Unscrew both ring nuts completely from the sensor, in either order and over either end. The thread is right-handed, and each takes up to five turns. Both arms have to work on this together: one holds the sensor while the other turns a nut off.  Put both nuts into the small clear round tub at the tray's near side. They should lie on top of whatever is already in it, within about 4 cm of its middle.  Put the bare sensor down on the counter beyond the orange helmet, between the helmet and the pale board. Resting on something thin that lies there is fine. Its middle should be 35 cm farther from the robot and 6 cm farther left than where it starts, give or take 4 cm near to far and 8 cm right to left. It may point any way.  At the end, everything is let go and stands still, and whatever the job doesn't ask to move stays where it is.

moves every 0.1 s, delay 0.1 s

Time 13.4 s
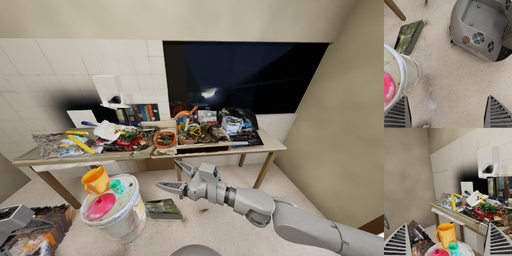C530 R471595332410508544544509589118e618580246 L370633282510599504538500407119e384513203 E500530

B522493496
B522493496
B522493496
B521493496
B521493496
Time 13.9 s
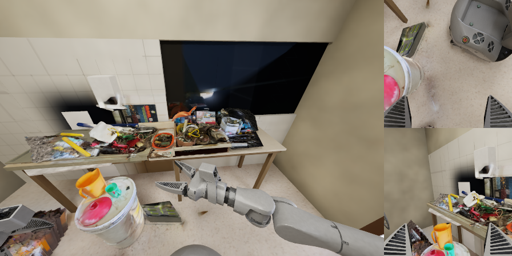C530 R473599331411508545545509589118e619585243 L371637282510599504537500407119e384518203 E500530

B521493497
B521493497
B521493496
B522493496
B522493496
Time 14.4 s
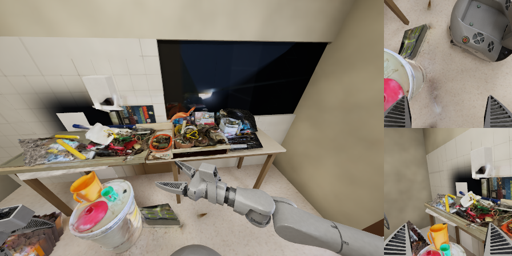C530 R474599334411508544545509589118e621584247 L372637284510599504537500407119e386517206 E500530

B522493496
B522493497
B521493497
B521494496
B521494496
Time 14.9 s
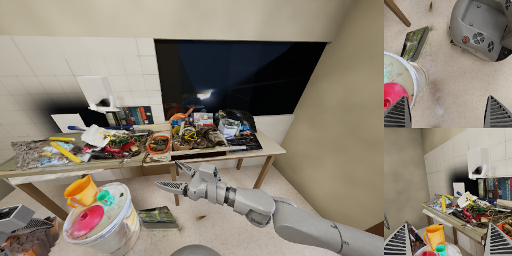C531 R475603331411508544545509589118e621589243 L373641281510599504537500407119e386522203 E500530

B521494496
B522493496
B522493496
B522493496
B522493497
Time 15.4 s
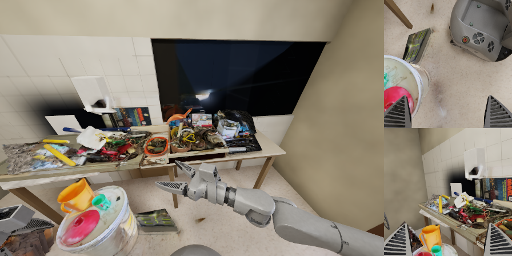C530 R476603333411508546546509588118e621589244 L373641285511599504536500407119e386522206 E500530

B521493497
B521493496
B521493496
B521493496
B522493496
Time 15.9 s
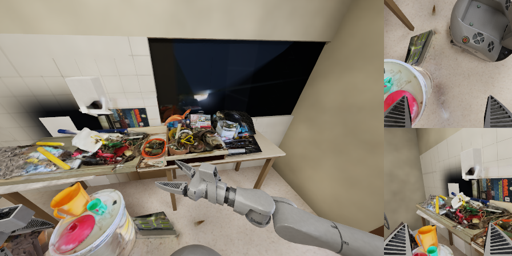C530 R472596329411508544545509589118e619582242 L370634280510599504537500407119e384514201 E500530

B522493497
B522493497
B522493497
B521494496
B521494496
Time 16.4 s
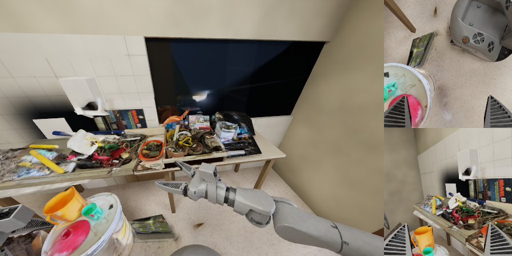C531 R473603329410508543544509589118e620589243 L372641278510599504538500408119e386522199 E500530

B521494496
B521493496
B521493496
B522493496
B522493497
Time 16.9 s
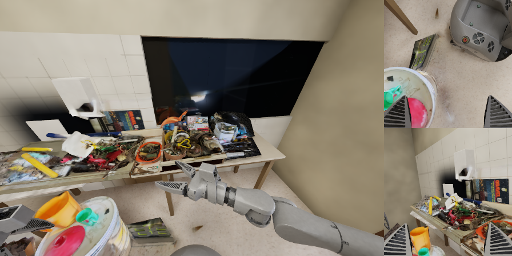C531 R473600330411508545545509589118e619586242 L371638281511599504537500407119e385519202 E500530

B522493497
B522493496
B521493496
B521493496
B521493496
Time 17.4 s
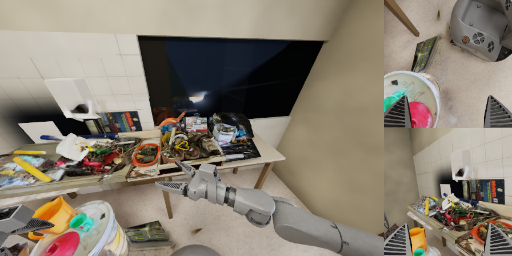C530 R471603331410508544544509589118e618588244 L369641281510599504538500407119e384521202 E500530

B521494497
B522494497
B522494496
B522493496
B522493496
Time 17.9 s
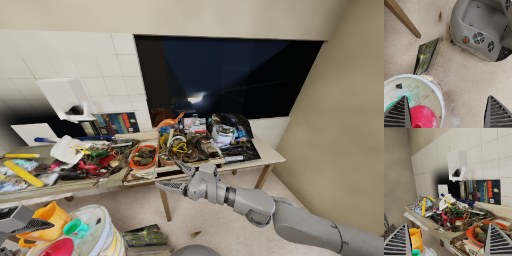C530 R472599329410508544544509589118e619585243 L371638279510599504538500407119e385518200 E500530

B522493496
B522493497
B521493497
B521493496
B521493496
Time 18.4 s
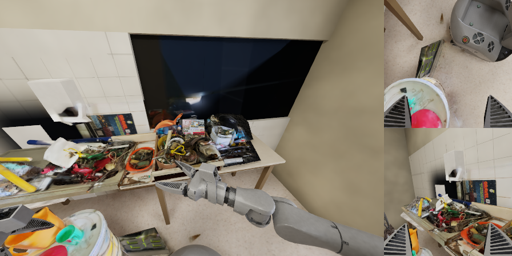C530 R470598331411508544545509589118e616584244 L368636281510599504537500407119e382516202 E500530

B521493496
B522493496
B522494496
B522494497
B522494497
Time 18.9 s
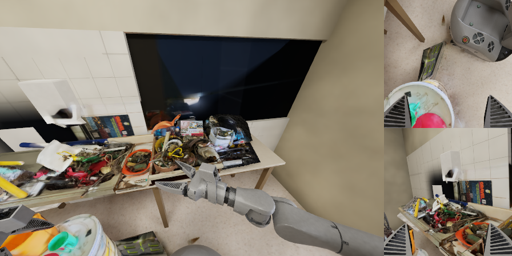C530 R473599329411508545545509589118e619584241 L371637279510599504537500407119e385517201 E500530

B522493496
B521493496
B521493496
B521493496
B522493496
